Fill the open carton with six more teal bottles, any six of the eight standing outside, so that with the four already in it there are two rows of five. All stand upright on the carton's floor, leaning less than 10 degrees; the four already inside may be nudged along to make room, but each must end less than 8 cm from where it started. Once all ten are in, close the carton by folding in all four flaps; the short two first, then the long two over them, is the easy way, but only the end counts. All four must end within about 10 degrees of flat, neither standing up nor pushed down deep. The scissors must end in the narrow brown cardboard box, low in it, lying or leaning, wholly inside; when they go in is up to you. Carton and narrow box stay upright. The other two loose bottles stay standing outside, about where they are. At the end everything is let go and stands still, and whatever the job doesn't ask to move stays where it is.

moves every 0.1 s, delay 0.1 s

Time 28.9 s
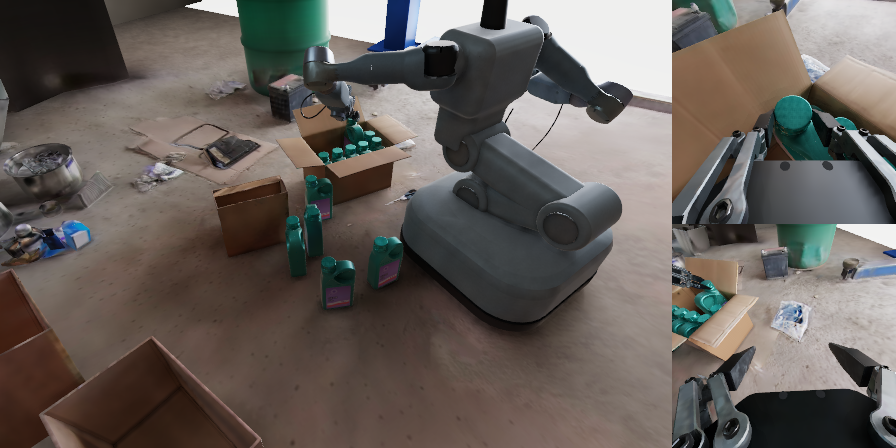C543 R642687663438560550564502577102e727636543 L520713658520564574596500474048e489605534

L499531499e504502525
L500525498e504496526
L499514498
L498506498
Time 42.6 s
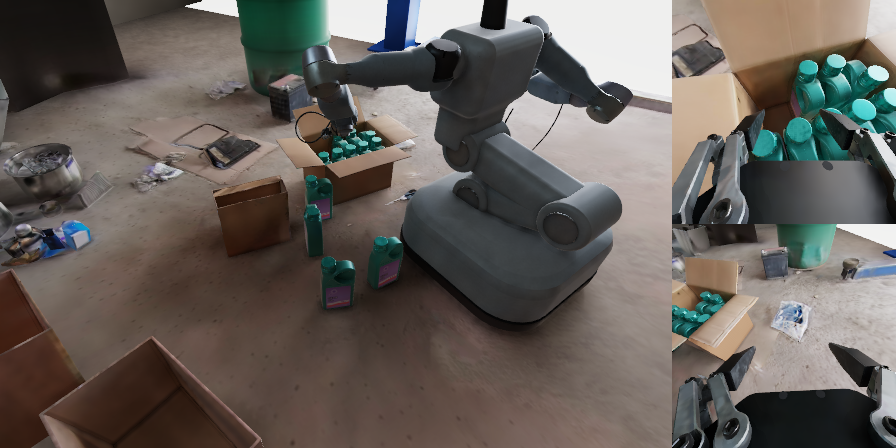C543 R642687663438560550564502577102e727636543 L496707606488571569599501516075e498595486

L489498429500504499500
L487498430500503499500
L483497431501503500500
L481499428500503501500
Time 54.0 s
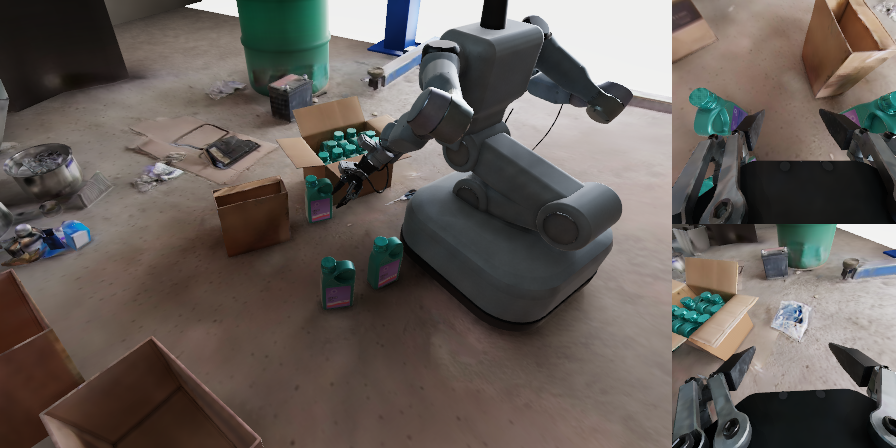C543 R642687663438560550564502577102e727636543 L499703490438576482471499596074e565592436

L499503426499476500500e561505498
L499503427500475500500
L498502427499475500500
L494509437499480501500e527518503
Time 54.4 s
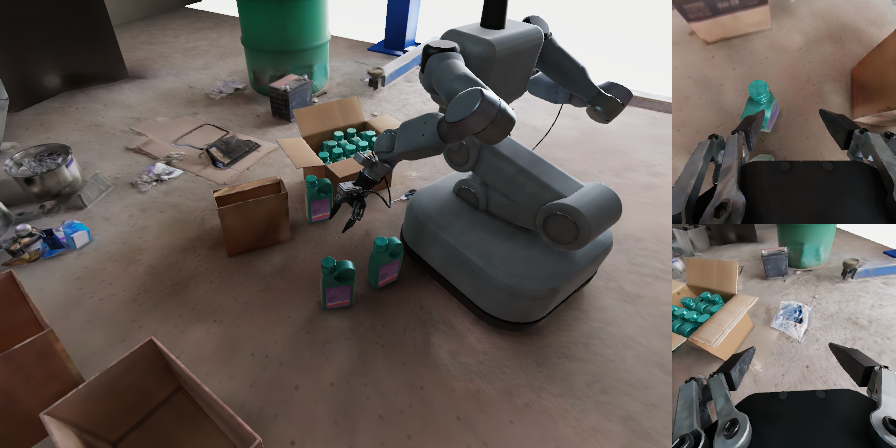C543 R642687663438560550564502577102e727636543 L501705460450577461439500579074e584594435

L492517446499485501500e518525503
L491524466500491500500
L489525480499496500500
L494517492
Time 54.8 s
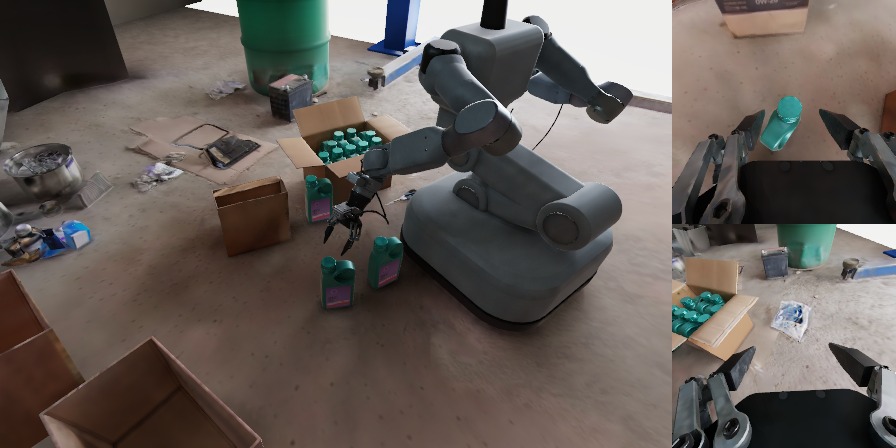C543 R642687663438560550564502577102e727636543 L498713446455577454429500570074e588600436

L499506496
hold
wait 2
L496511496500501500500
L493522494
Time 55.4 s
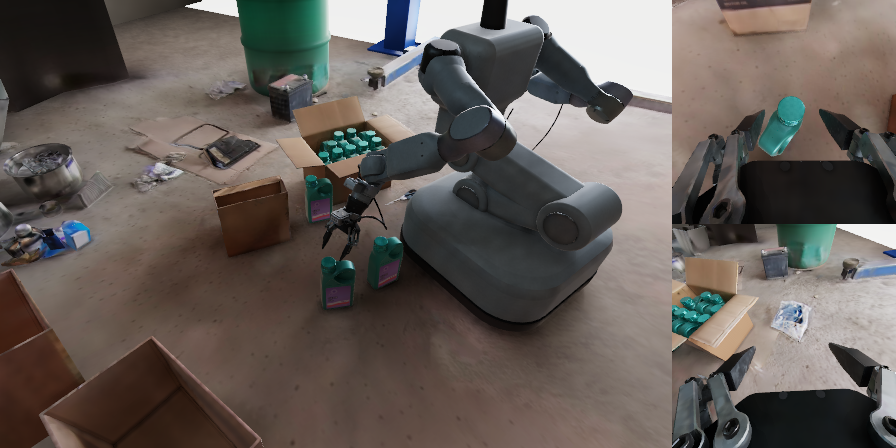C543 R642687663438560550564502577102e727636543 L497716445455577455429500570074e586604436

L493525491
L493523491
L496512493500500500460
L499504497500500500460
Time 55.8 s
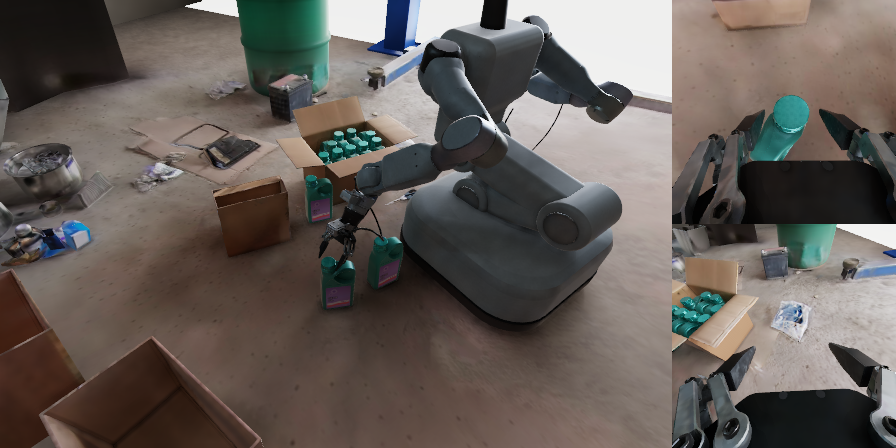C543 R642687663438560550564502577102e727636543 L494724442455577455429500571064e584609436

L500501499500500500460
L501500498500500500460
L501500499500500500460
L501500499500500500460
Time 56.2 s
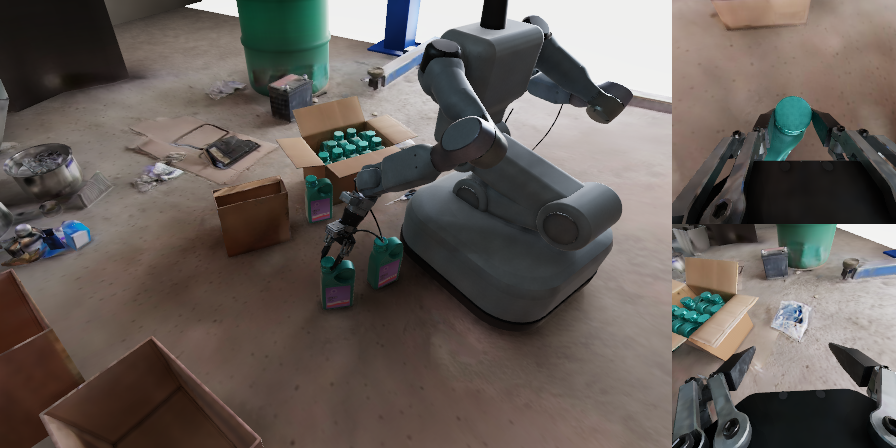C543 R642687663438560550564502577102e727636543 L494724442455577455429500571047e584608436

L500486501
L499472503
L494457518500505501490
L490449532500508501490
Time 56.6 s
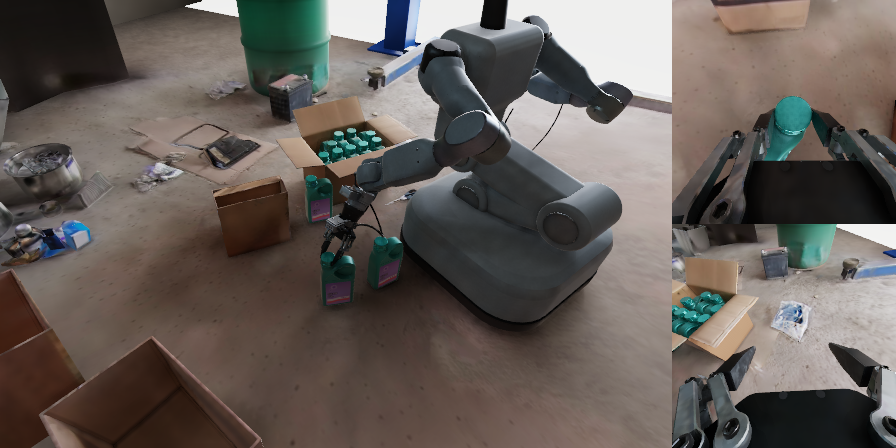C543 R642687663438560550564502577102e727636543 L493715445453577456431500572047e584604436

L487452548501511501490
L483458558502513502490e496493499
L483461561502514501490e493500499
L481461562502514502490
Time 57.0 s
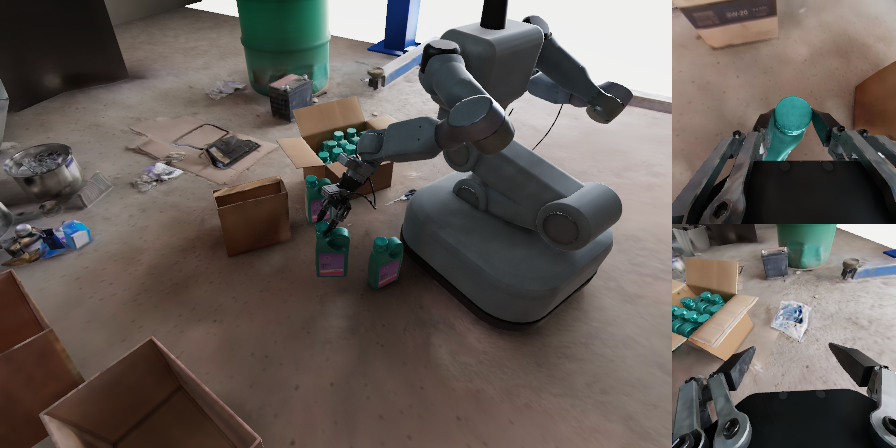C543 R642687663438560550564502577102e727636543 L487698465447577465444499583047e582598435

L481461563503514502490
L483462562503514502490
L481460561502514502490
L482461561502514502490
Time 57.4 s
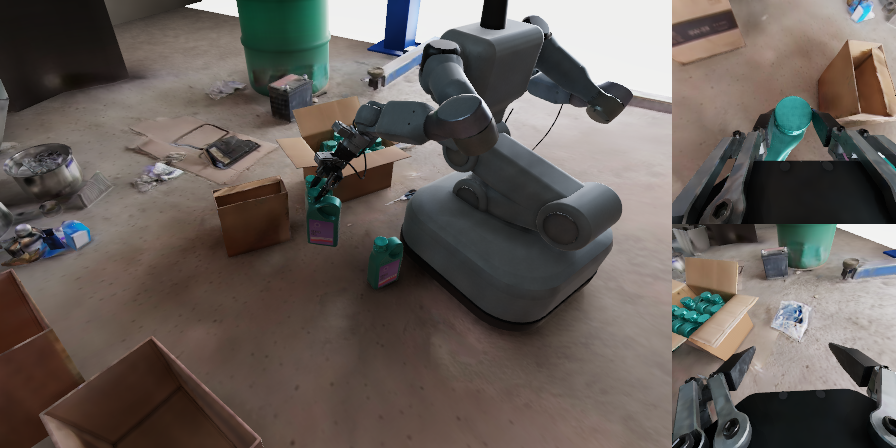C543 R642687663438560550564502577102e727636543 L480683490440577479461495592047e572599435

L481460561502514503490
L482460560503514502490
L488474536502508502490
L493489511e489497502
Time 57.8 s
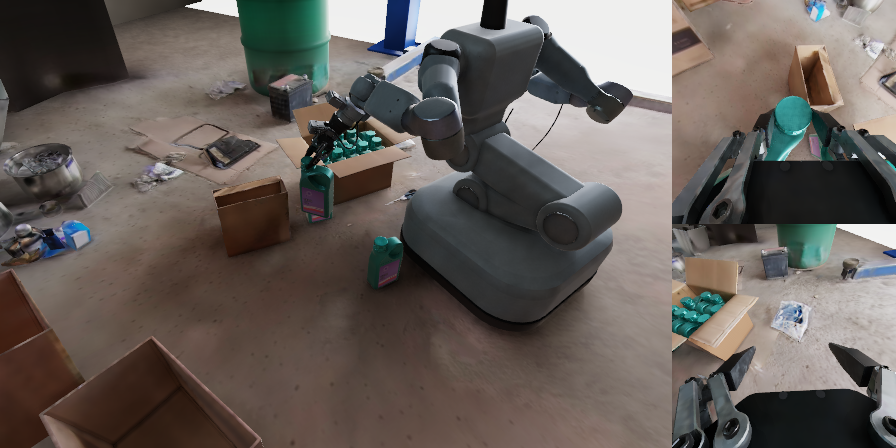C543 R642687663438560550564502577102e727636543 L474670511436576492477492597047e560602436

Le496494500
hold
hold
hold
